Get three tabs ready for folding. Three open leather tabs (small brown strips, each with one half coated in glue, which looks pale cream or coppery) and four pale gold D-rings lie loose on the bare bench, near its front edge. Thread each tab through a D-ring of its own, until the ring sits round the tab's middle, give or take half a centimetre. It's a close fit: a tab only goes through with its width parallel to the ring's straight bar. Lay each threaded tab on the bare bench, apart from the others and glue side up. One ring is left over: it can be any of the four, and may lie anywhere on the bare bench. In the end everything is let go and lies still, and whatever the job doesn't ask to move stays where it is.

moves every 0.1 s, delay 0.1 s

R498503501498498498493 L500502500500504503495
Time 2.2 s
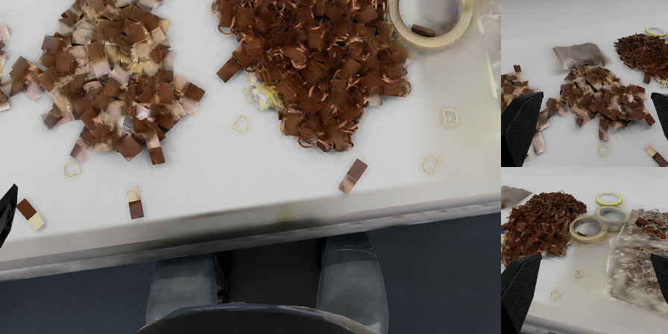C585 R572638263467529590594505533082e558640193 L434638263537526589593496463082e449646198

R495506501496496497493 L500504499499508506495
R492510502493495495490 L499507498499512510492
R490513502492494494493 L499509498498513511494e485486491
R490513502493494494500 L499510497498513510500e485484489
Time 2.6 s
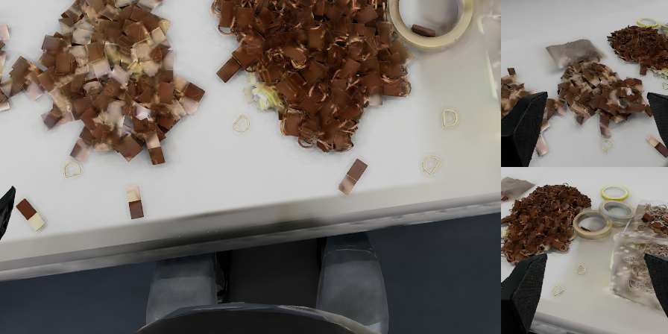C585 R570640263463535586593504538072e559639193 L434639263543530585589502454075e446645198

R490514502493494494492 L501509498499514509495
R490513502493494493493 L500508499501513509495
R490513502493494493500e507492497 L499508498500513510500
R491513501493495494493 L498509497499512510494e485485497
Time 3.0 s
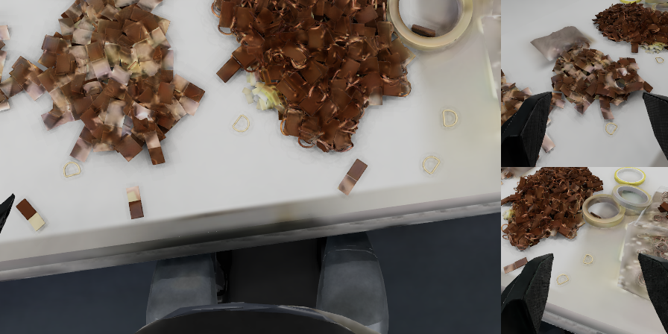C585 R566645264460544580590502544064e561638193 L434643262553538576579511440069e441641197

R490514502493494494493 L499509497499513511495e484483496
R490512502493494494500 L500508498500513509500
R491513502492494494492 L499506500501513509494
R491514501492495494493 L498507498500513510494
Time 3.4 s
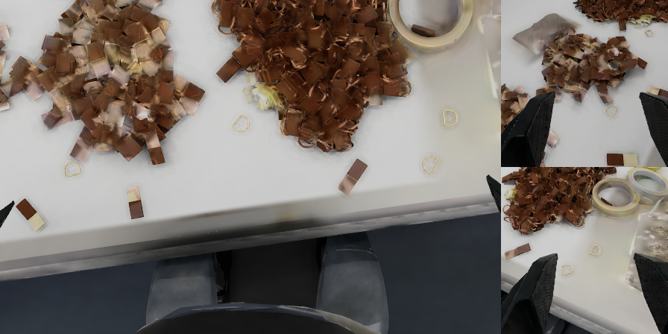C585 R563649265458553573586499550056e564636193 L434647261559546566567518428063e436636197

R492514501493495494500 L497508497499512510500e486485502
R491514502493495494493 L498508497500512510495e486483502
R491514502493494494493 L498507498501513509495
R491514502493495494500 L499506499501512509500
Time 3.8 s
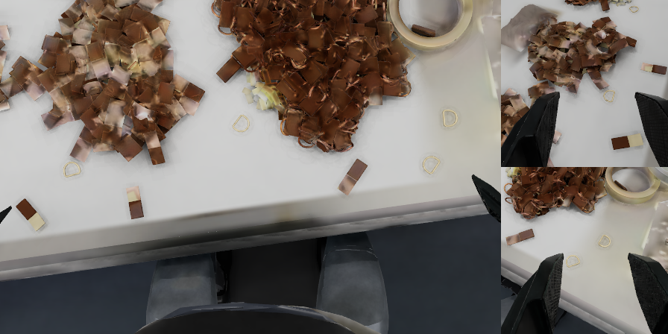C585 R560655265457563565583499556046e566634195 L433651260562555555552523418056e432632198

R492514502493495494492 L498507498500512510494
R492514502493495494493 L497508498499513511495e488485507
R493513502494495494500 L497508499500513510500e488484508
R493513502493494494495 L497507499501512509494
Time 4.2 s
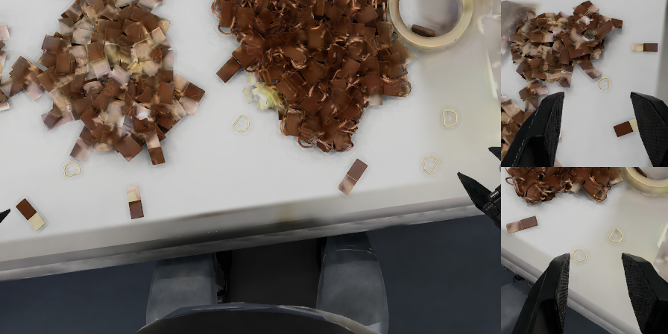C585 R556660265458571556578498562038e570633198 L433654259563565542532528409050e429629201

R493514502493494494495 L498507499501512508494
R493514502493495494500 L497506499500512509500
R494515501493496495500 L496507499500513511495e491486510
R495515501493495494500 L496508498500513511495e491485509
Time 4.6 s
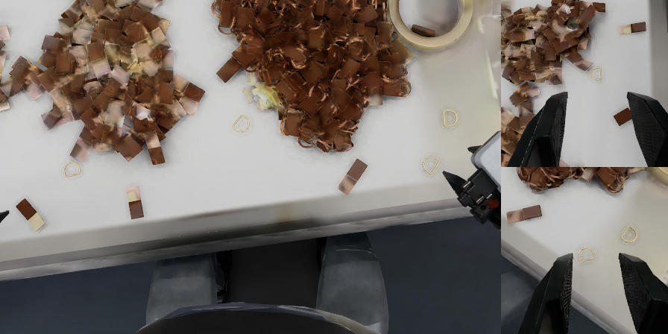C585 R554664266458577548574499567033e572632202 L433657258562571533518528406044e426626204

R495515501493495494500 L497507499500512510500
R496516501493495494500 L497507499500512509494
R496516501493495494500 L497507499500512510495
R498515501493495494500 L496507500500512510500e494486511
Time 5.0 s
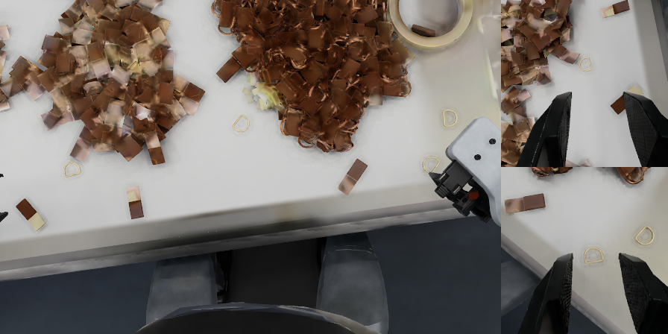C585 R551669266460583538569500572033e574632207 L432661257558579522500528404037e424622207

R499514501494496494500 L496509499499514512494e493483512
R500513501495497494500 L495510499499517513494
R501508501497498496500 L497512499500517512500
R503503501 L496510499500516513500
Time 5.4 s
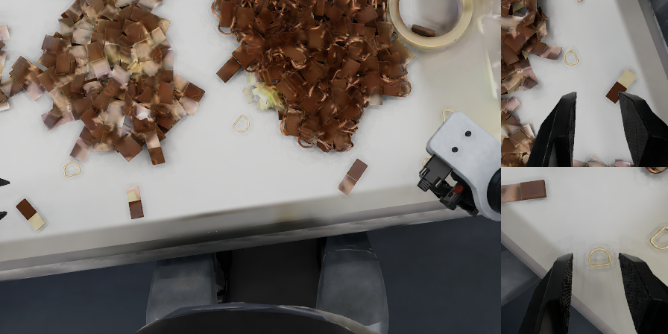C585 R550675266463588529565502576033e576631212 L431665256548587509475523406030e422618212

R503500501 L495507499500512510500e497487509
R503499503 L496505500500512510500e496484510
R503498503 L497506501500512509500
R503498503 L498508501500511508500
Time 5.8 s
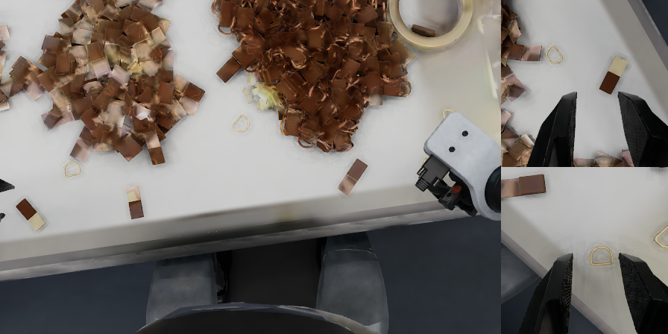C585 R550675265464589528565502576033e576631212 L430668255538592501459518410030e421616215

R502498503 L498503502501508506500
R501499502 L498502501501507506500e499490506
R501499502 L498502502501508506500e499489507
L497503502500509507500
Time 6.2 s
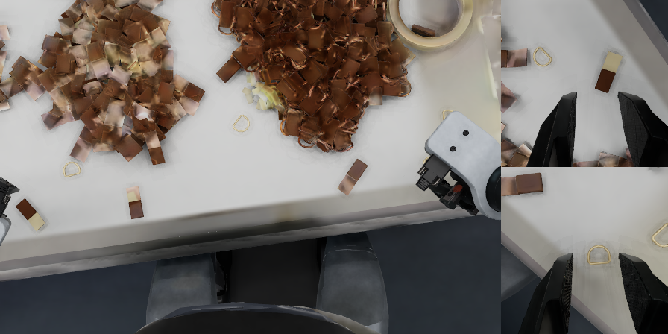C585 R550675266465589529565501576033e576631212 L429670254531595496449513415030e421615217

L499504502501508505500
L498502502501507505500
L498502503501507505500
L499502504501507506500
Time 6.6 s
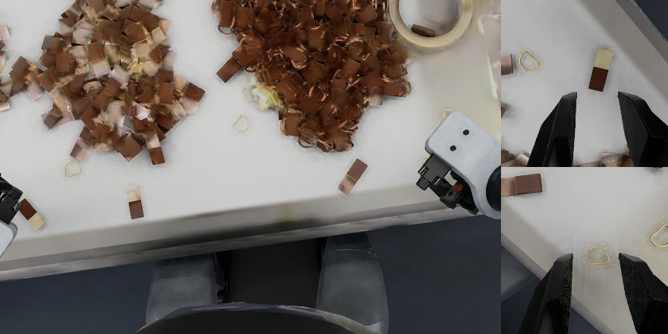C585 R550675266465589529565501576033e576631212 L429672254524597492441508420030e421614219

L498503503501508506500
L498503503501508507500
L497503504501507506500e500496505
L498503503501508506500e500495505
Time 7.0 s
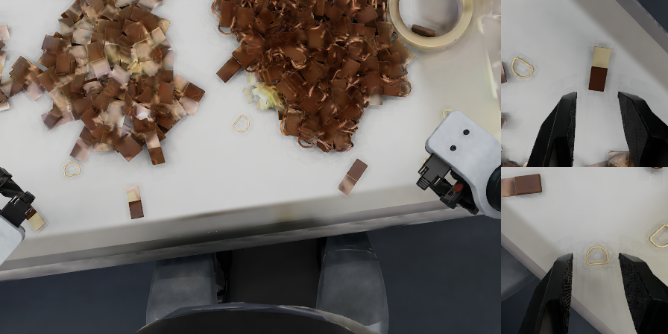C585 R551675266465589529565501576033e576631212 L429674254517598490433504426030e421615220

L497503503501507506500
L498502503501506505500
L498499505502503503500
L499498505
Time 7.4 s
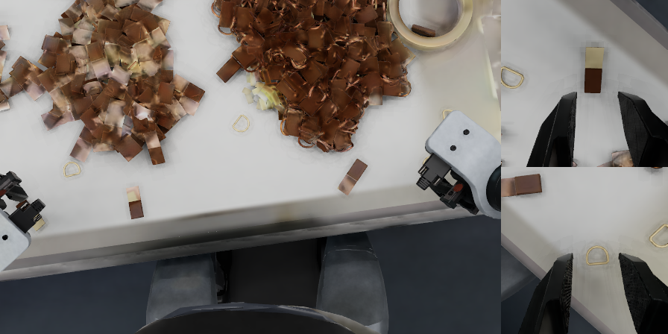C585 R551675266465589529565501576033e576631212 L428676253510599487426498432030e421614221

L500497505
L500497505
L499497505
L499498504
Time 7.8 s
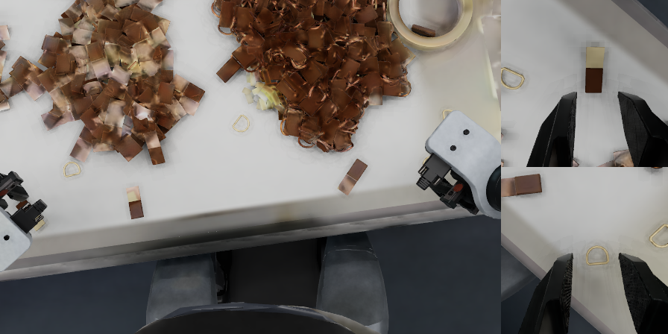C585 R551675266465589529565501576033e576631212 L428675253509599488426499433030e421614221

L499498503
L499499502
hold
hold
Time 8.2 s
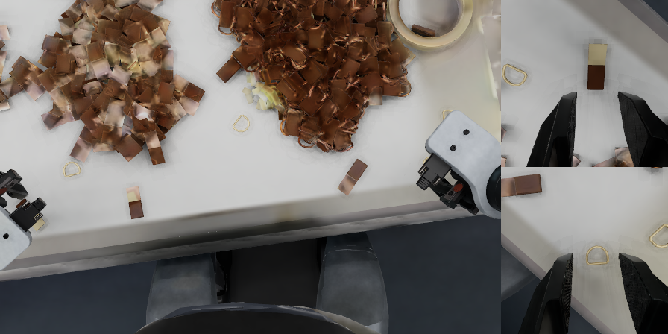C585 R551675266465589529565501576033e576631212 L428675254509599489426499433030e421614221

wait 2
R501502500500499500500 L500502500
R502505500500498500500 L500504500
R502506500500497500500 L500506499500501500500
R502507498499496500500 L501508498
R502508497499496500500 L501508497
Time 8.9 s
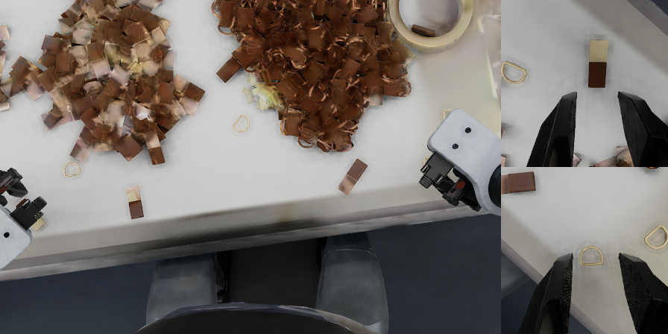C585 R551676267464589530563499577033e576631212 L428676254509599490426499433030e421615221

R501506497 L501506498
R500506497 L501505498
R499506497499498500500 L502506498499501500500
R499508497499497500500 L502507498
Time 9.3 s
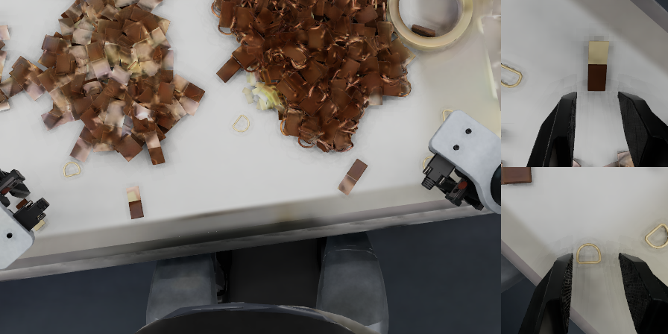C585 R552677267464589529561499579033e576631212 L428678254508599490426499433030e421617221

R499508497499497501500 L501507498
R499508497499497501500 L501507498
R498506497 L501506498499501499500
R498506496 L502505497
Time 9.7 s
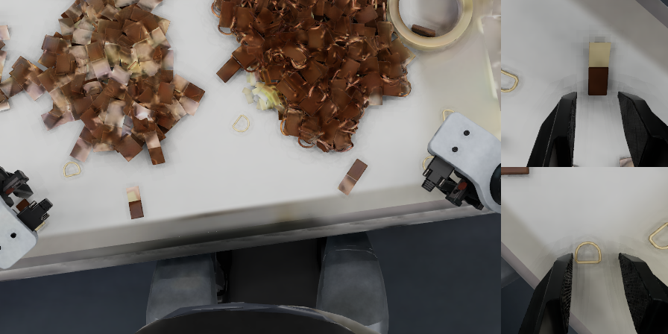C585 R553679267463589528558499581033e576631212 L428680254508599489425499434030e421618221

R498506495 L501506496
R498506495 L501506495
R498506494 L501505495
R498506494497501501500 L502504496
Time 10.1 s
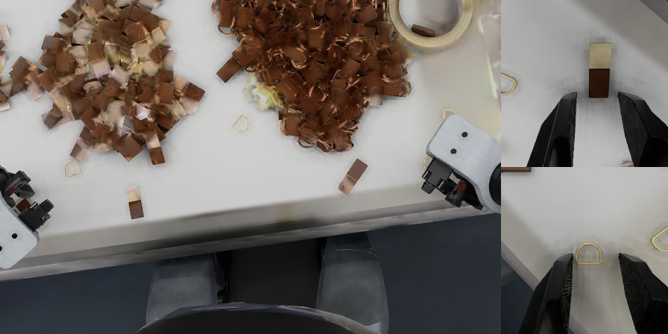C585 R552679267463588528557498582033e576631212 L428680254508599490425500434030e422619221

R498506494497501501500 L502503496
R498506494497501501500 L502503496
R498506494497501501500 L502503496
R498506494497501501500 L501503496
R498506494497501501500 L501503496
R498506494497501501500 L501503496
R498506494497501501500 L502503496
R498506494497501501500 L502503496
R498506494497501501500 L502503496
R498506494497501501500 L501503496
R498506494497501501500 L501503496
R498501495497501501500 L502500496
R497497495497502501500 L502497497
R497499494497502501500 L502499496
R498502495 L502502495
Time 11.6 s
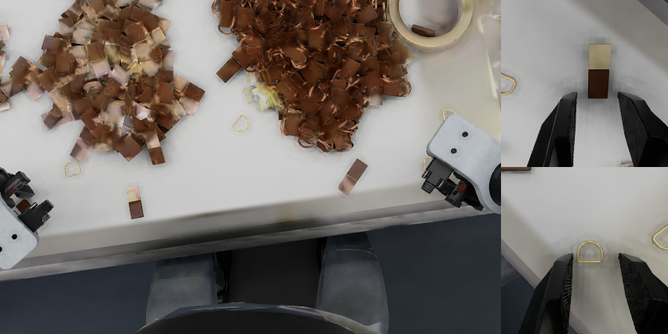C585 R552679266463589527558499582033e576631212 L428680254509599490425500434030e421618221

R498503496 L501502498
R498502497 L501501498
R498501498500500501466 L501501498499501500470
R498501498499500501466 L502501498499501500470
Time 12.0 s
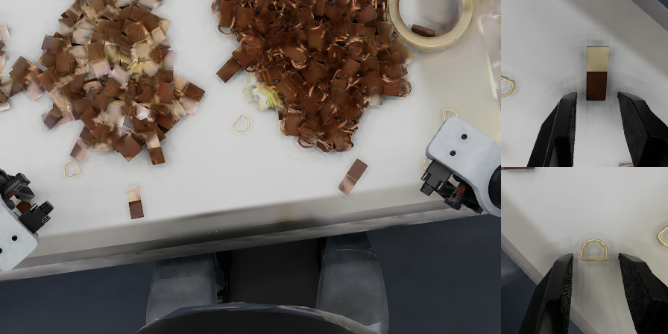C585 R552679266463589526558500582027e576631212 L428680254509599489425500434023e421618221

R498501498499500501481 L501501498499501500484
R498501498499500501481 L501501498499501500488
R498501498499500501481 L501501498499500500488
R498501498 L501501498500500499488
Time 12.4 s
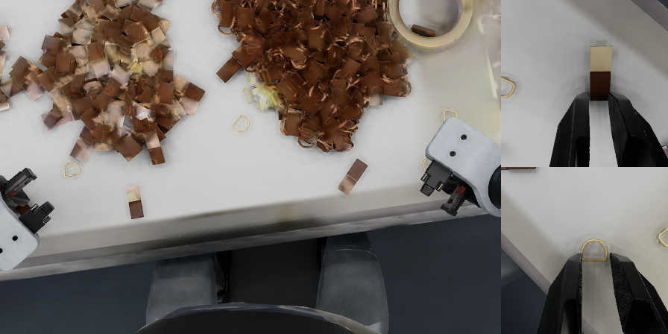C585 R552679266463589526558500582020e576631212 L428680254509599489425499434013e421618221

R498498498 L502496498
R498495499 L504491499
R496491499500499503490 L508488501499499500490
R496489501501497504490 L512485506501496499490
R496487502502496505490 L513485507501495498490
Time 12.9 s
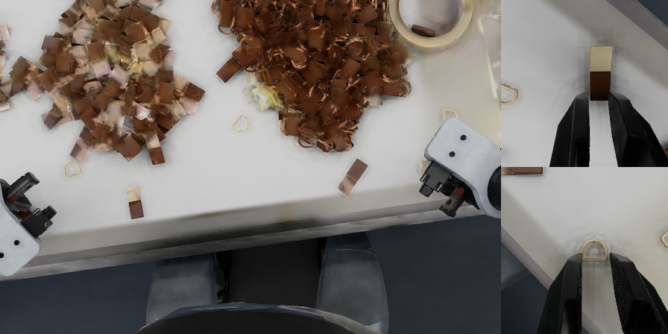C585 R551678265461589525558502582020e576631212 L430679252509599487425498434013e421617220

R496488502502496505490 L513486507501495498490
R495489502502496506490 L514487508501495498490
R494490502502495506490 L515488507501494498490
R493490502502495507490 L516489506501493498490e499488502
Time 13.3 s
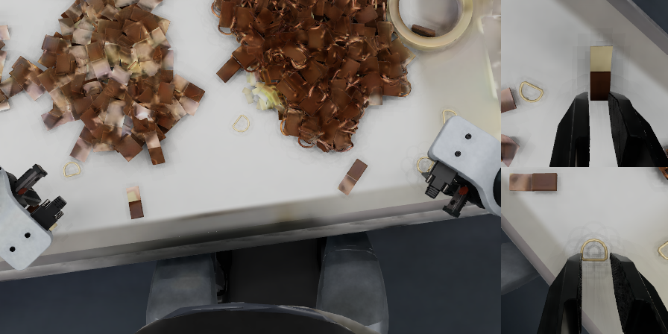C585 R549675265454585525554505584020e576630211 L434675253512598487429499429013e421615220

R493490501502495507490 L516489507501493498490e499487503
R493490502502495507490 L516490506500493498490
R492490502502495508490 L518491506500493497490
R491491503502495508490 L517491506500494498490
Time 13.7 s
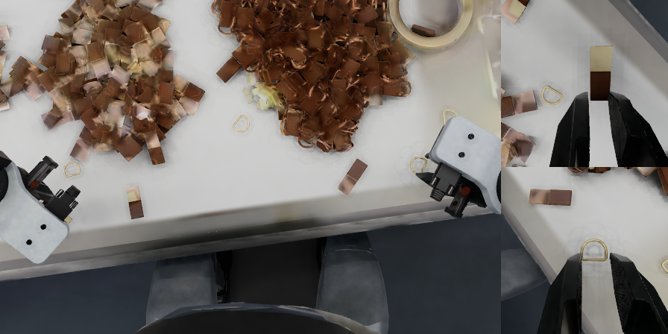C585 R546672265445580522548509587020e576630211 L440672255515598488436500423013e420612221

R490491503503495508490 L517491506500494498490
R490491503503495508490 L517491506501494498490e500493505
R491491502503495508490 L517492506501493498490e500492506
R491491503503495508490 L517492505500493498490
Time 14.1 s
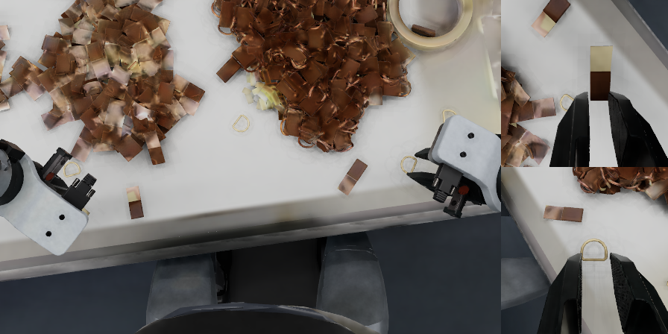C585 R543670265437575520543512590020e576631212 L445671256517598488441500420013e420612222

R490491502502495508490 L518493506500493498490
R489491503502495508490 L518493505500494498490
R489492502502495508490 L518494505500494498490
R489493501502495508490 L517493504500494498490
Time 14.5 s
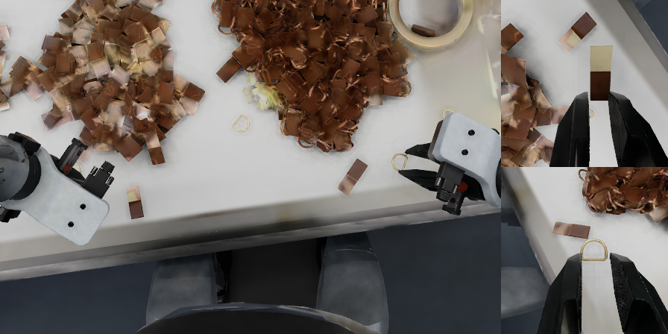C585 R540667266429568518536514592020e575632213 L452669258520597489448501415013e421612224

R489493500502494508490 L517493504500493498490e501498508
R488493501502494508490e502498506 L517494504499493498490e501497509
R488493501502494508490e503497506 L517495504499493498490
R488494500501495508490 L517496503499493498490
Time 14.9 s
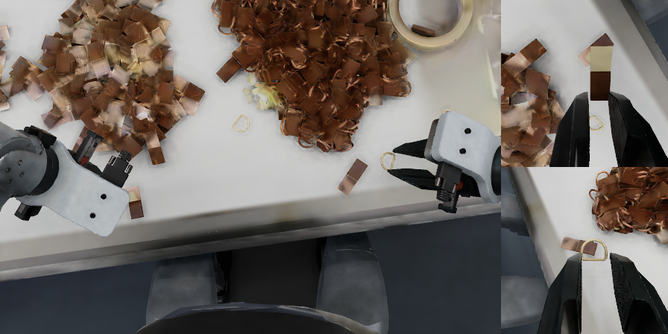C585 R536666266422562514529516594020e575633215 L457667259523597490455502411013e421613226

R488493501502495508490 L517495503499494498490
R489493501502495508490 L516494504500494499490
R488494501502494508490 L516495504500494499490
R488494501502494508490 L515495504500494499490e503501511
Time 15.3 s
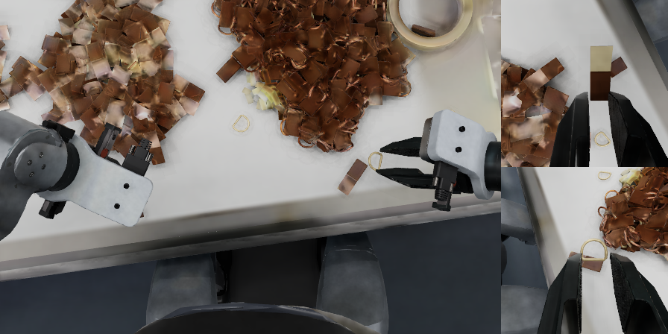C585 R533664266417555511524517596020e575633216 L463666260526596490460502408013e422615229

R488494501502494508490e502498508 L515495505500494499490e503500513
R489493500502495509490e503497507 L515496503499493499490
R489494500502495509490 L517497502499493498490
R488493501502495509490 L516496503500493498490
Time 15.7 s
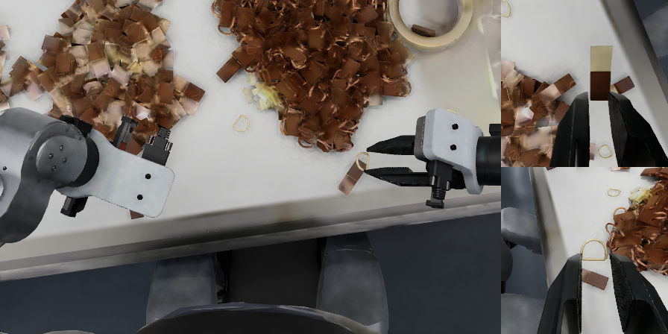C585 R529663266412547506516518597020e574634219 L470665261529595491468501405013e424618233

R488493501502494508490 L515496505500493499490
R488494501502494508490 L515495505500493499490
R488494501502495508490 L515495506501494500490e507500517
R488494500502495509490e500499509 L514496505501494500490e507498516
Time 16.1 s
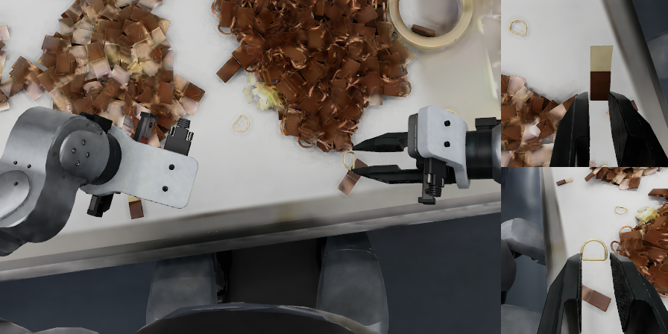C585 R525662266408538501509517598020e573636221 L476664262532595493476501403013e426621238

R489494500502495509490e501498510 L515497504500494499490
R489494501502495509490 L516498502499493498490
R488494501502495509490 L516496505500493499490
R488494501502494508490 L515496506501493499490
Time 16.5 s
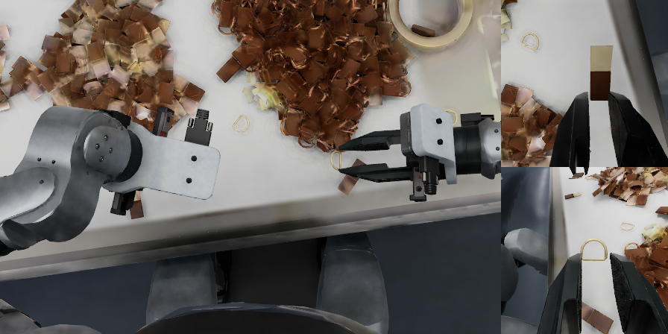C585 R522661266405531497502517599020e572636223 L481663263534594493482499402013e429622243

R489495501502495508490 L515496506501493499490
R490495501502495508490 L514497505501493499490
R490495500502495507490e500498510 L513496505501494499490
R491495501502496506490e501496511 L511497506502495499490
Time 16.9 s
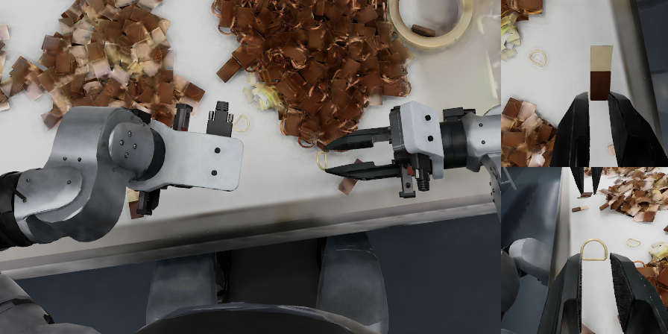C585 R517660266403521491494516599020e570639226 L487663263536593494490497401013e434625248

R492495500501496506490 L511496506502495499490
R492495501501497507490 L510496506502496499490
R493495501502497506490 L509496507503496499490
R493496501502497506490 L507497507503496500490
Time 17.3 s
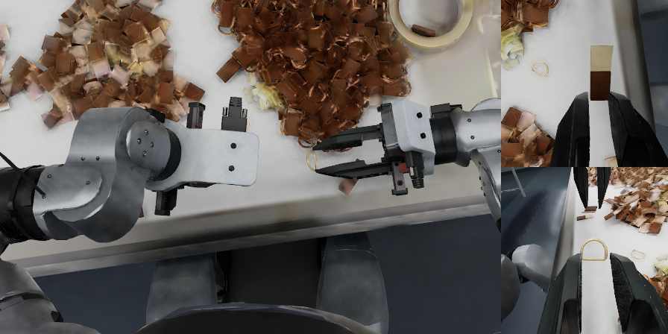C585 R515659265402516488490515598020e569638229 L490663264537593494494496400013e437626251

R493496501502496505490e499498510 L506496507503497500490
R492496502502496506490e499497511 L505496507503497500490
R493496501502497505490 L504497507503497499490
R493496501501498505490 L504497507503497499490
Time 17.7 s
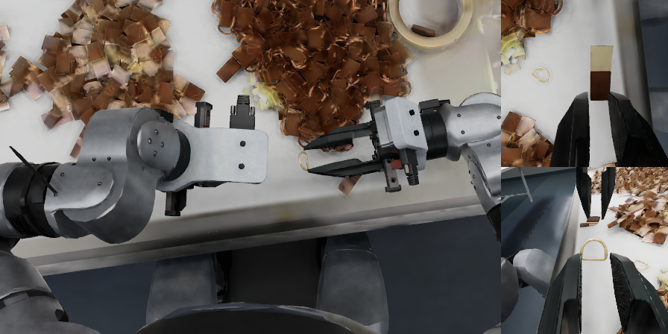C585 R513659265402511484486513598020e568639231 L492663264538593495497496400013e440627253

R494496501501497505490 L504496507503498499490
R494496502502497505490 L505496506503498499490
R494496502502497505490 L505496507503497499490
R494496501502498505490e499497509 L505496507503497499490
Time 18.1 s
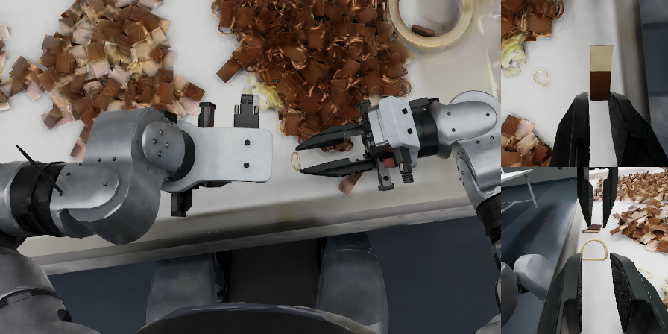C585 R511659265402507482482513598020e566640233 L494663264538592495499496400013e441628253

R494496501502497505490e499497510 L503496507503498500490
R494496501502497505490 L502496506e500492505
R494497501501497506490 L502496505
R494497501502497506490 L501496503
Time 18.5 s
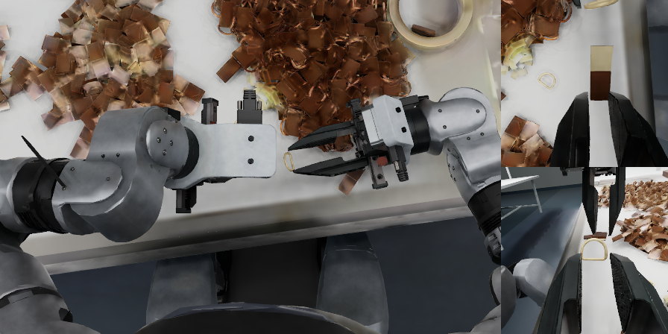C585 R509659265402502478479511597020e565640235 L494663265538592497500497400013e442628254

R496497502502498504490 L501496504
R498497502e500496507 L500497505
R499497502e502495506 L500498503
R499497502 L500499502
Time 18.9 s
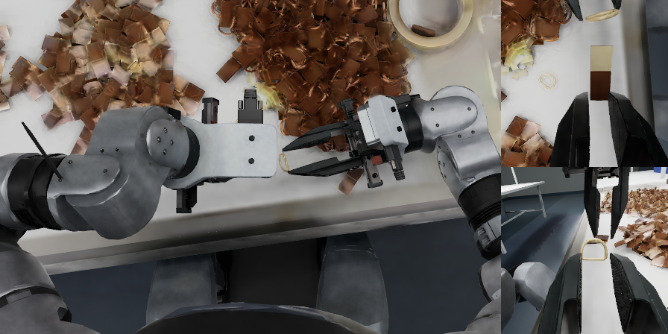C585 R508659265403499476476510597020e563640237 L495662265538592498500498400013e441626255

R499497502
R500497502
R500497502
R500498501
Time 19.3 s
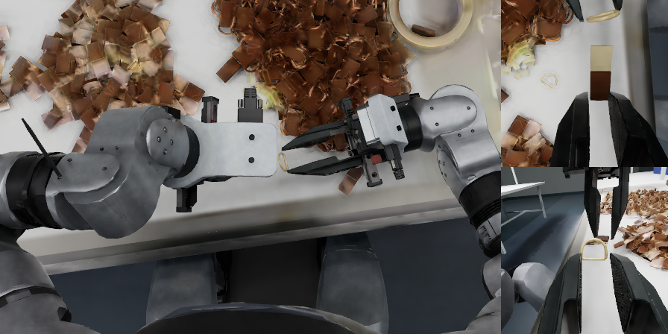C585 R508658265403498476476509597020e563640238 L495662266538592499501498400013e441626255

hold
hold
hold
R497499500
R495499501
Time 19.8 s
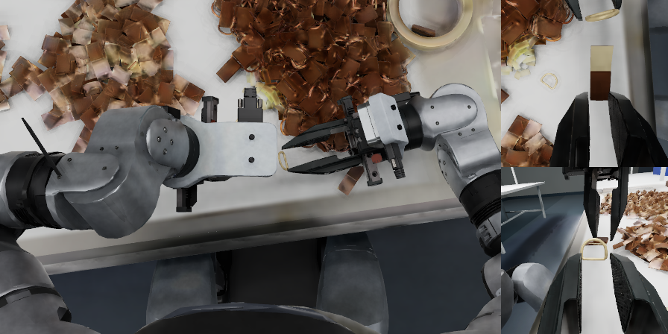C585 R508658265403498476476509597020e563640238 L495662266538592499501498400013e441626255

R493500501
R495501500
R494501499
R493501499
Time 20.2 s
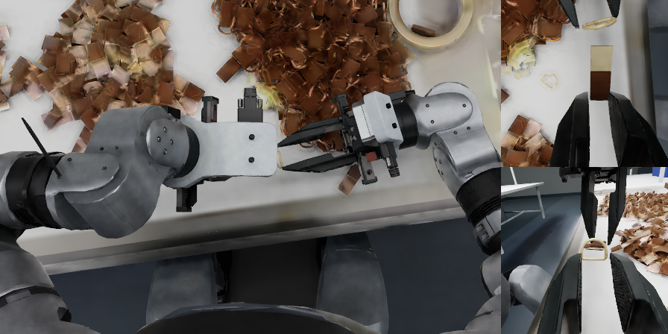C585 R506657266403498477477508597020e563639239 L495662266538592499501498400013e441626255

R493501499e500497506
R496502499e500497506
R498501499
hold
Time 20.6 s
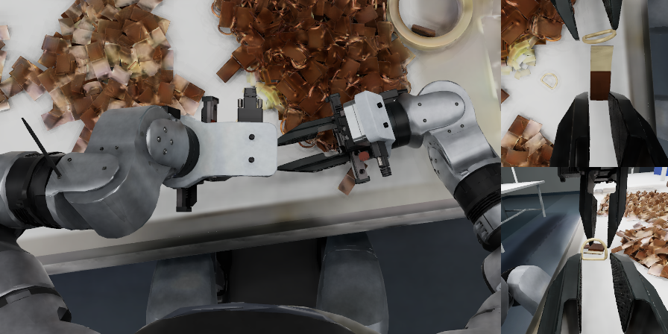C585 R504658266403498476476508597020e563639240 L495662266538592499501498400013e441626255

hold
hold
hold
R499501500
R498501500
